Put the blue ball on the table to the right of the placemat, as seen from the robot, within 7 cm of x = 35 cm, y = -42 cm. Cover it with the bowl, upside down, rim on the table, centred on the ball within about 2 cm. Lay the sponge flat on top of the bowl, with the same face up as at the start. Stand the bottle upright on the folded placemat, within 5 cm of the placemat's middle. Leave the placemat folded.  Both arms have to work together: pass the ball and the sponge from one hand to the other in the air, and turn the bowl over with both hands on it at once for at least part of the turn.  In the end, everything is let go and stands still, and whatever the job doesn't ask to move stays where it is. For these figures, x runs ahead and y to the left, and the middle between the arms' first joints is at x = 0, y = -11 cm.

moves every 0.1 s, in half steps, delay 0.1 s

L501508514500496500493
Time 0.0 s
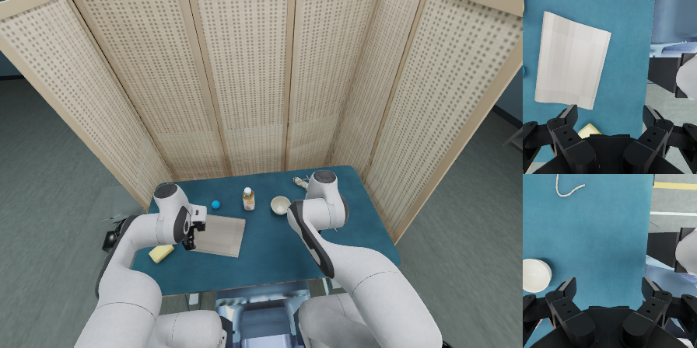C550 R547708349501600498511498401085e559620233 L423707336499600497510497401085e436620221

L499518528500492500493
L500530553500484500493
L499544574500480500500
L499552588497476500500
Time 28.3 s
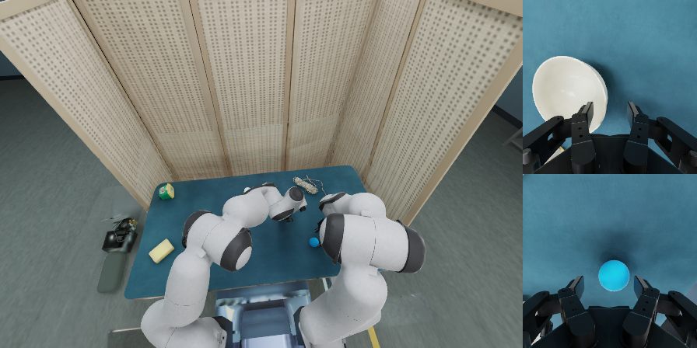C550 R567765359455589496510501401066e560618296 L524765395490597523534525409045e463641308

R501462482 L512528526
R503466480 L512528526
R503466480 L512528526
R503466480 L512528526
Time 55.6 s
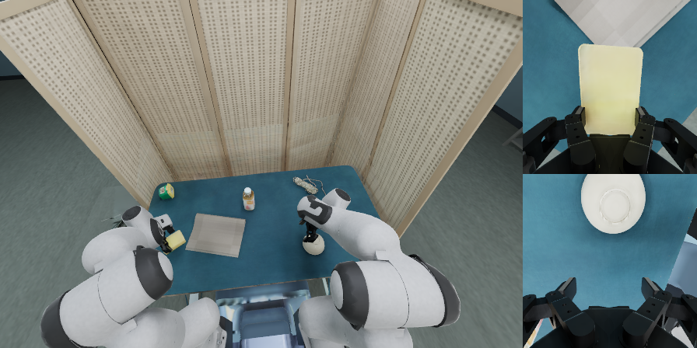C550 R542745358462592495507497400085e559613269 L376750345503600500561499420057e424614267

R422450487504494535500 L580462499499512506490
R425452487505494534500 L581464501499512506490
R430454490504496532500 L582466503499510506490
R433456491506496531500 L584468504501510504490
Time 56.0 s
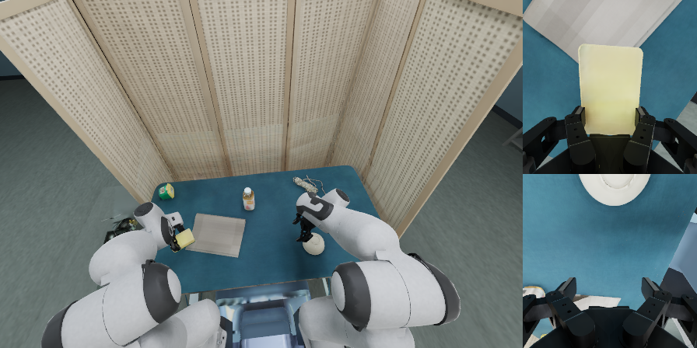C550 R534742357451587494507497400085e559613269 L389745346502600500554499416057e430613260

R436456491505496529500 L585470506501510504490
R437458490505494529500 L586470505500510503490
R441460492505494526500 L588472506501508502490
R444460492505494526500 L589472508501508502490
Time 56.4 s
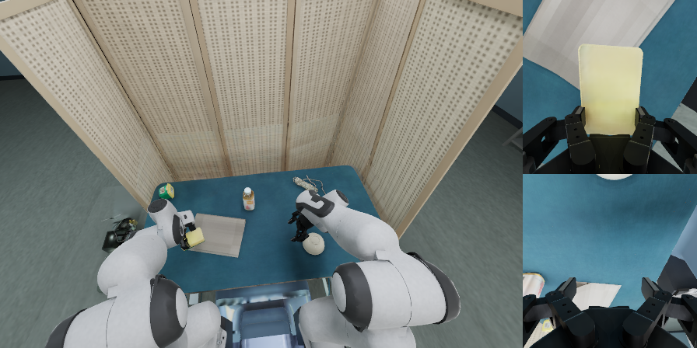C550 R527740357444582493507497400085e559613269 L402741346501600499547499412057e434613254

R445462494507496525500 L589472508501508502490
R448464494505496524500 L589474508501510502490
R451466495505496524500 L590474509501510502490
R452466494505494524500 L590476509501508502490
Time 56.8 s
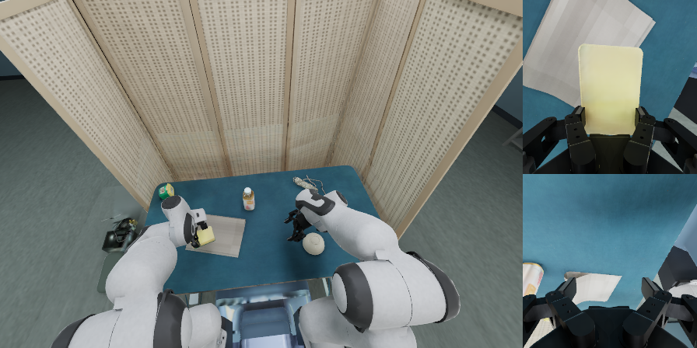C550 R523738357438579494507497400085e559613269 L416738347501600499540498408057e437613250

R454466495504494522500 L590478509501508502490
R456468496504496522500 L590478509501508502490
R458468497504496522500 L590478512503510500490
R458470497506496521500 L591476514503510500490
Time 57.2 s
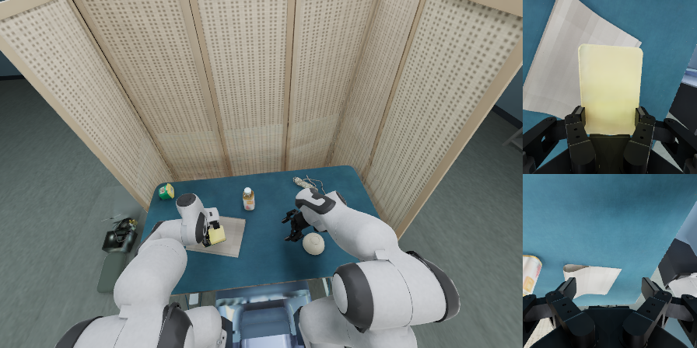C550 R519737357434575493507497400085e559613269 L430736348500600499533499406057e439613246

R458472497506494521500 L592474515503508500490
R458472497506494521500 L593474517501508502490
R458472497503494520500 L595476519501508502490
R459472499503496520500 L595476519500510500490
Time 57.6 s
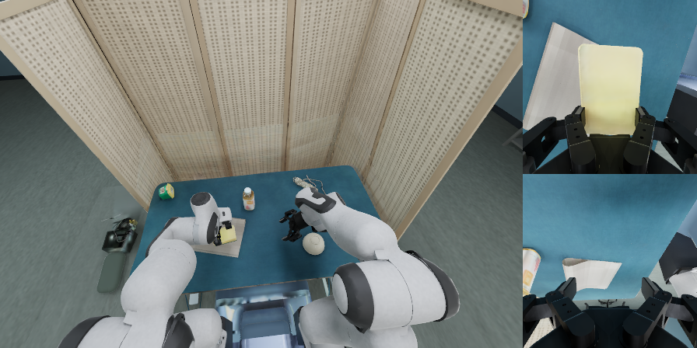C550 R516736356431572493507497400085e560613270 L443734349500600499526499403057e440614245

R459470499506496521500 L596478520500510500490
R457470500506496521500 L597482522500510500490
R459470499506494521500 L598486523500508500490
R459470499506494521500 L601490524499508498490
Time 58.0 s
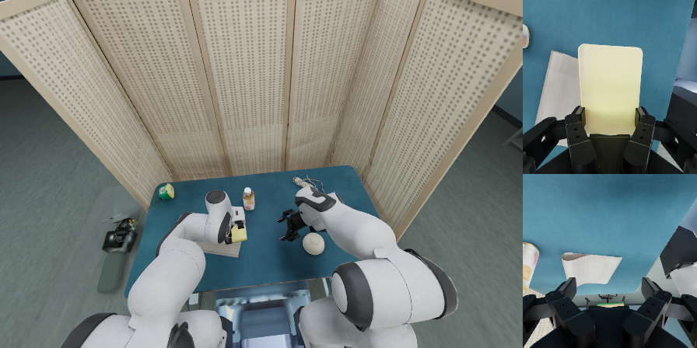C550 R513735356428569493507497400085e559613270 L456731349499600501519501402057e440614244

R460470500506496521500 L597496525498508497490
R462470499505496519500 L589500525495506496490
R464472499505496519500 L578504526495504496490
R469472499505496516500 L558506526495502496490
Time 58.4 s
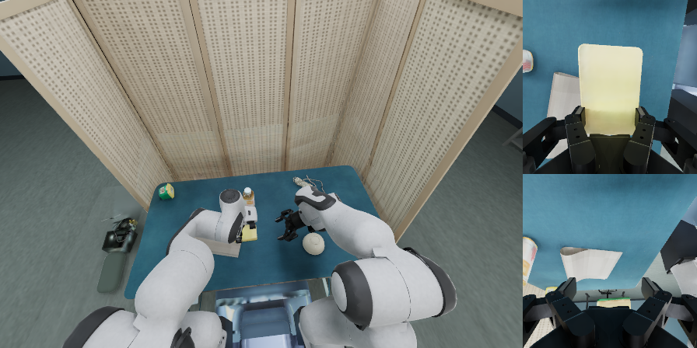C550 R511734356426567493507497400085e559613271 L468729350498600502512502401057e441614245

R473474501507496515500 L549506525
R474476499505494514500 L544506524
R476476498505494514500 L544506522496498498490
R476476498505496514500 L543506520
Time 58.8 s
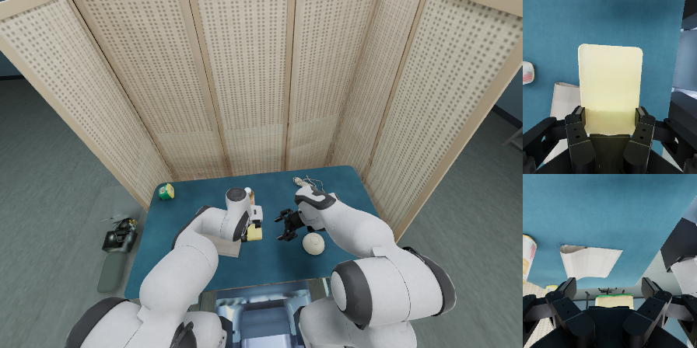C550 R510733356425566492507497400085e559613271 L474729351499600501510501401057e441613248

R476478498507496512500 L540506520
R482480499506496511500 L537506519496498498490
R489486498503498508500 L536506521
R494490499 L534506522
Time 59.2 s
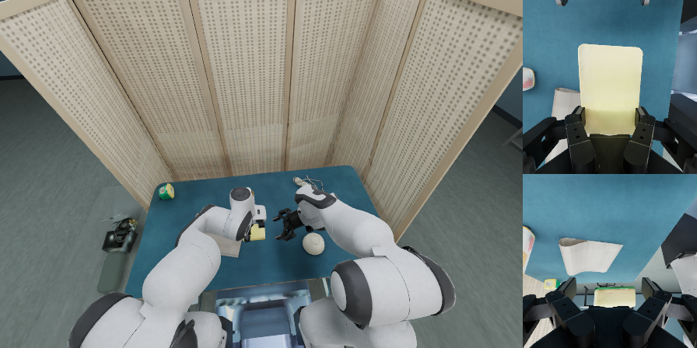C550 R508731356422563492509499400085e559613271 L477729351499600501509501400057e442613249

R499494498 L530506520
L525506519
L520506520
L517506519
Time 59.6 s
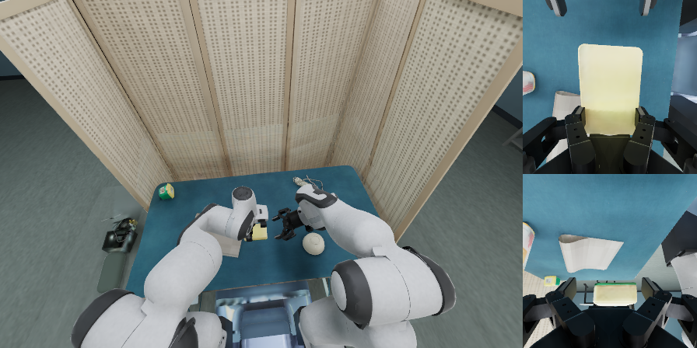C550 R507731356422562492509500400085e559613271 L479729351500600501509501400057e442613250

L516506518
L515506516
L508506511
L503506508
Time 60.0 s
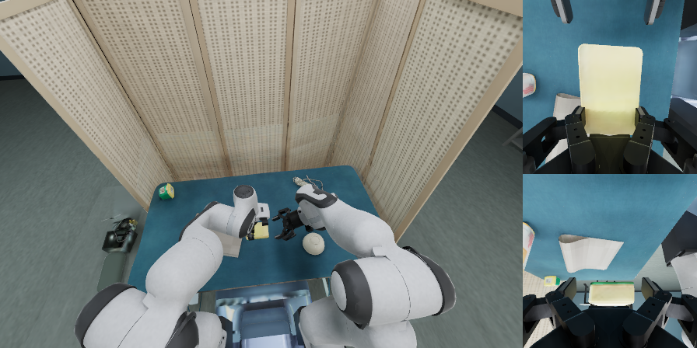C550 R507731356422561492509500400085e559613271 L481729353501600500510500401057e442613253

L498502504
L496498501
L494496499
L493496498
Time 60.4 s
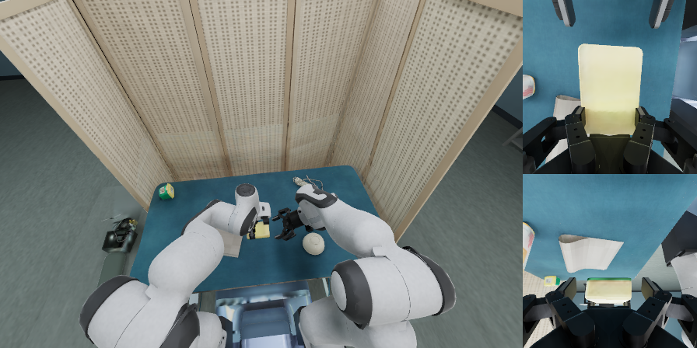C550 R507731356422561492509500400085e559613271 L482730354500600499510499401057e441613256

L493496498
L495496496
L495496496
L495496496
L495496496
L495496496
L495496496
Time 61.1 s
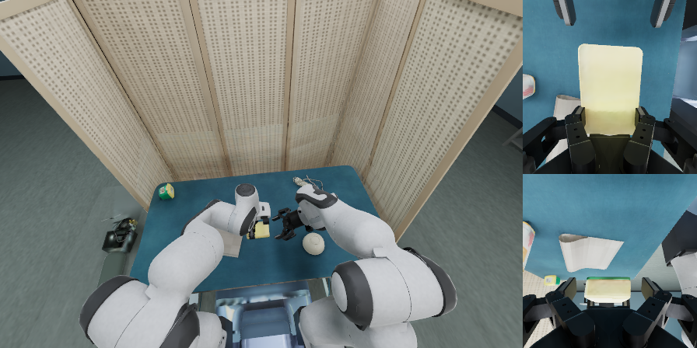C550 R507730356421561493509500400085e559613271 L482730354500600499511499401057e441613256

L496496495
L496498495
L498498497
L498500497
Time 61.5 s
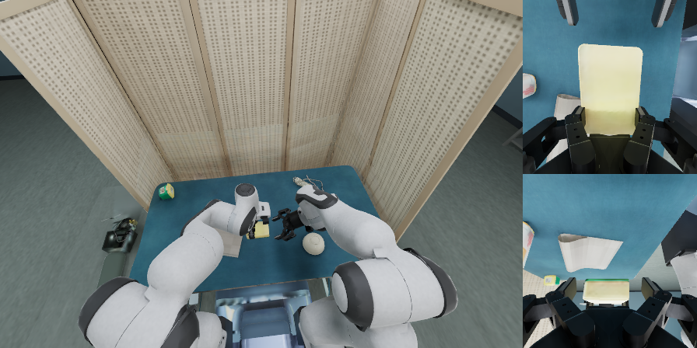C550 R507730356421561493509500400085e559613271 L482729354500600499511499401057e441613255

hold
hold
hold
hold
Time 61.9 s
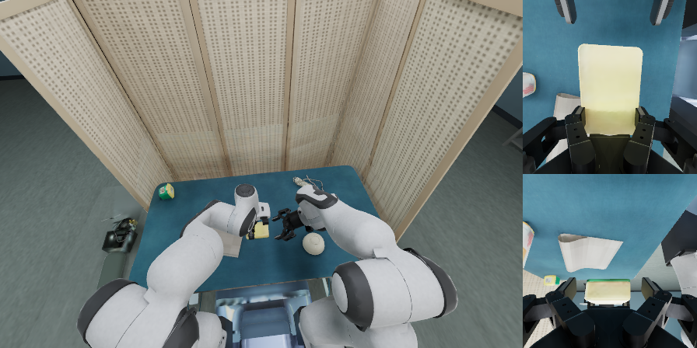C550 R507730356421561493509500400085e559613271 L481729353500600500511500401057e441613254

hold
R488502504
R475504507
R458504504
R448506502
R444510500
R459510499
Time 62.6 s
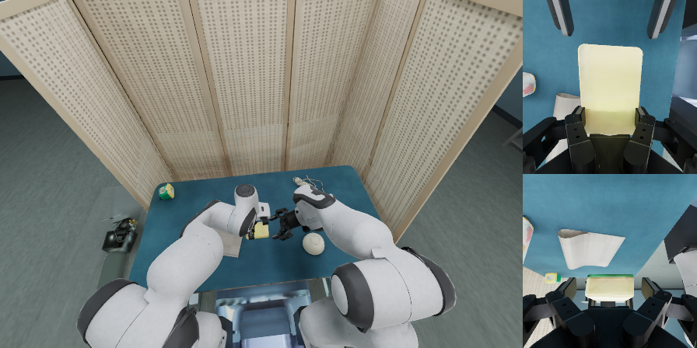C550 R502730356420560493508500400085e559613271 L481729353500600499511500401057e441613254

R467512500
R473512501
R474512502
R473512501
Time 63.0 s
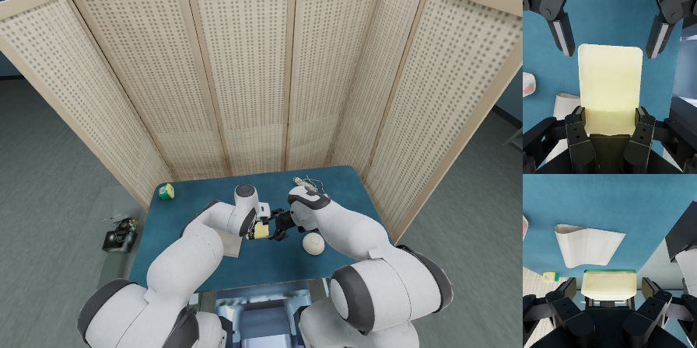C550 R498729356420560493509500400085e558613271 L481729353500600499511500401057e441613254

R471512502
R471512502
R474514502
R480514503
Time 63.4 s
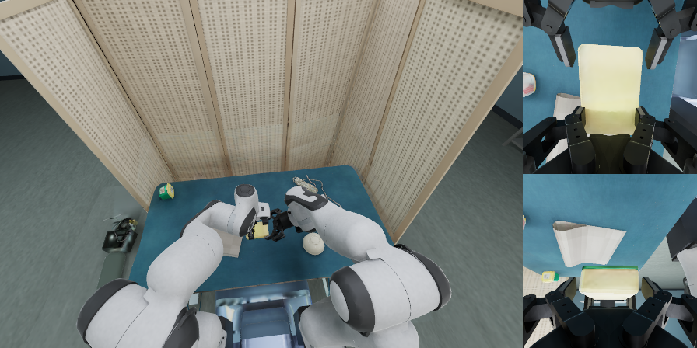C550 R495729355420560493509500400085e558613271 L481729353500600499510500401057e441613254

R485514504
R489514506
R491514504
R491514504
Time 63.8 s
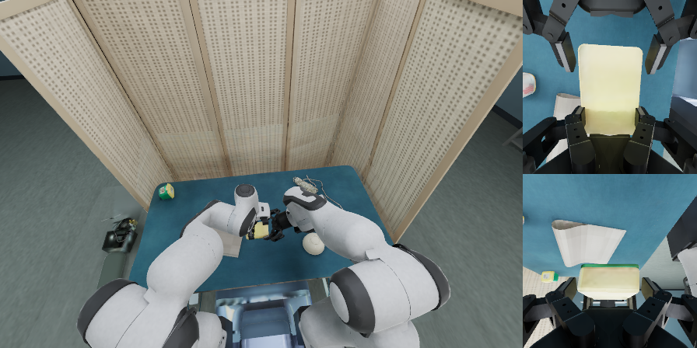C550 R494729355421561494508500400085e558613271 L481729353500600499510500401057e441613254

R494512505
R495510506
R498506507
R499502508
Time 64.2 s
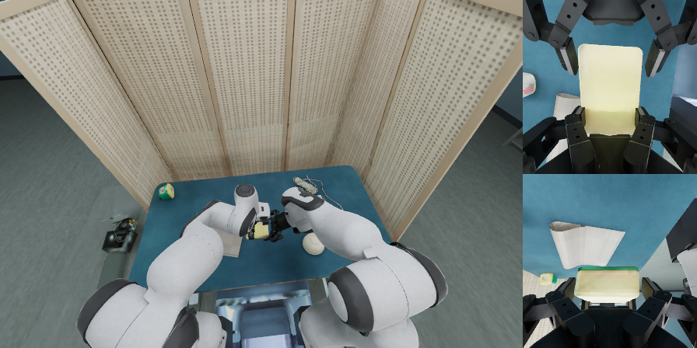C550 R493731355422562493509500400085e557613272 L481729353500600500510500401057e441613254

R499500508
R499498506
hold
hold
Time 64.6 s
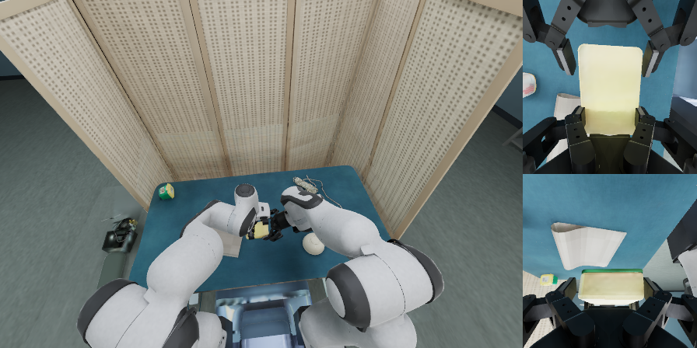C550 R493731356422562493509499400085e556613273 L481729353500600500510500401057e441613254

hold
hold
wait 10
R500498497501498502460
R500498497501498502460
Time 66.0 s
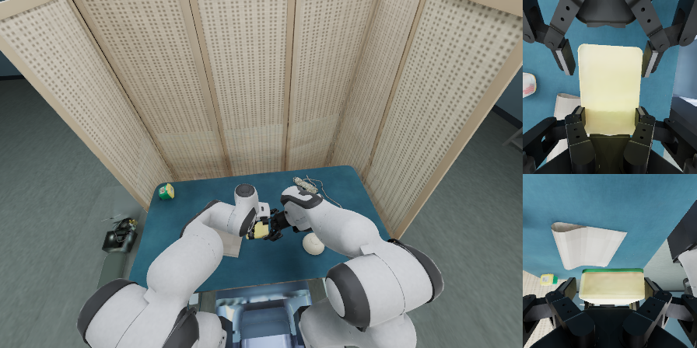C550 R493731356422562493509499400084e556613273 L481729353500600500510500401057e441613254

R502498499503500500460
R503500500502500499460
R503500500502500499460 L505502496
R503500500502500499460 L505502496
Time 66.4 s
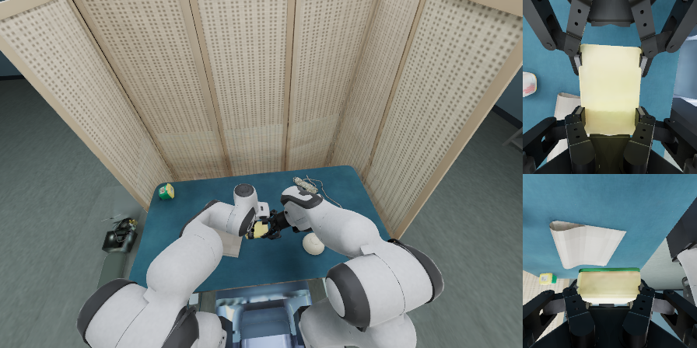C550 R492731356421561492509499400058e556613273 L481729354500600500511500401057e441613255

R503500500502500499460 L505502496
L505500496
L505500496
L505500496
L505500496498502501528
L505500496498502501528
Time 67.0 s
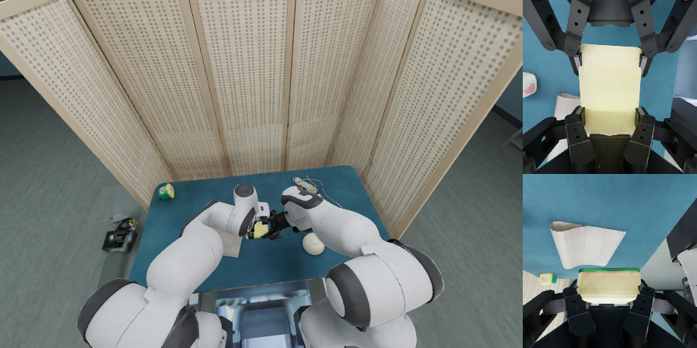C550 R493731355421561492509499400058e556613273 L481729354500600500510500401057e441613255

L505500496498502501528
L503498498498502501522
R517498502 L496476501500500500509
R534498502 L490454503
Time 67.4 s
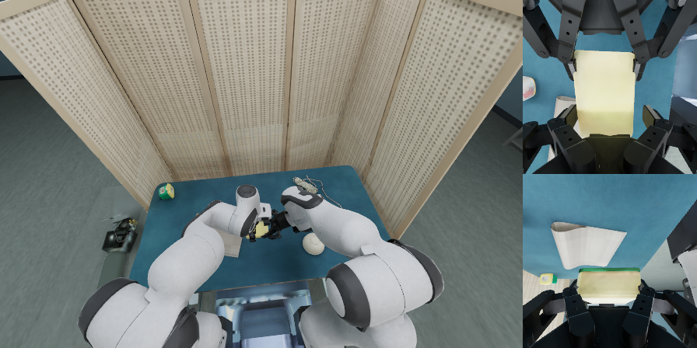C550 R493731356422562493509500400058e556613273 L483729353500600499508499400084e441613255

R561500504 L485440524
R584502501 L480430543
R596502497 L474438558
R600502492 L468450570
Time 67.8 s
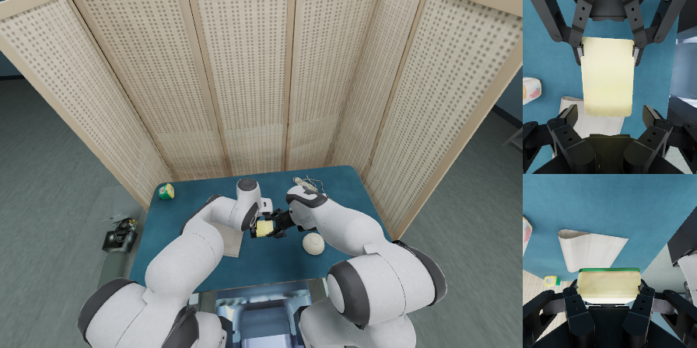C550 R501732358422563494508501400058e557613273 L484723356501600499509499400085e441613255

R597504489 L465470577
R595508486 L466484581
R592512485 L468496587
R592514485 L471500590
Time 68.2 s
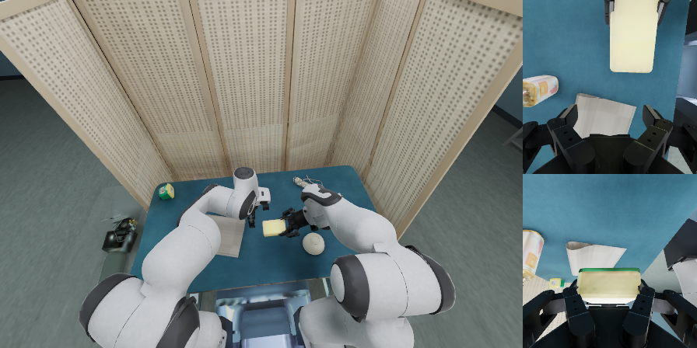C550 R515733359422562495508502400058e560613273 L482716365502600501510500400085e441613259

R592518485 L471502590
R593522487496496501490 L471500590
R593528490496496501490 L471500590
R595532493494494502490 L471498590
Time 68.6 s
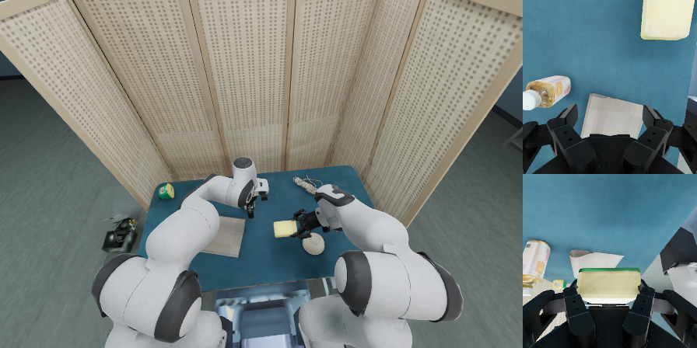C550 R529733357422562496507503400058e562613273 L481716376502600500509500400085e439614270

R595536496493494500490 L471500590499498506500
R597540499491494502490 L471500590499498506500
R597544502490494500490 L471502590500498507500
R597546502491494502490 L471504590502496506500
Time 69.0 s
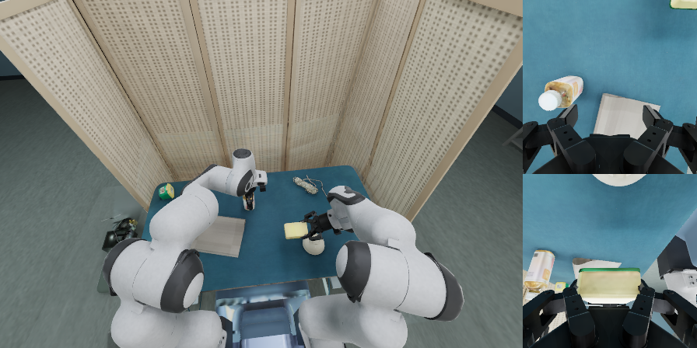C550 R542736357422562497506504400058e563613277 L480716388502600499508499400085e438617281

R597550499491492502490 L471506590502496506500
R596554497491492502490 L471506590501496504500
R593560497490492500490 L469508589500496507500
R590564497490494500490 L471510590500496507500
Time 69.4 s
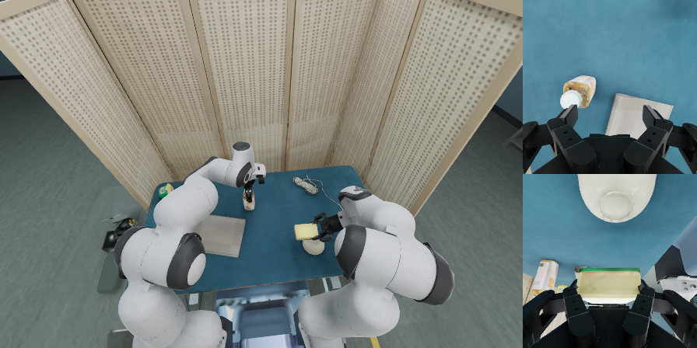C550 R555741357422562498506504400058e565615285 L478717399502600499508499400085e436621291

R565552496490494500490 L474506568502496506500
R555556496491492502490 L477508563502496506500
R544556494491492502490 L478508557502496506500
R541556494492492503490 L477508555503498508500
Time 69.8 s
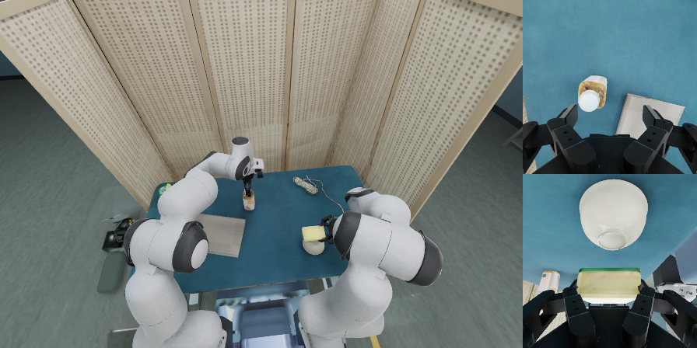C550 R564748357422563497507503400058e566618295 L477720408503600498509498400085e435625299

R532544496492494503490 L478504544503498508500
R523542497492496503490 L478508537503498508500
R516538501494498505490 L479508529502498509500
R510536503495498504490 L477508525502498509500
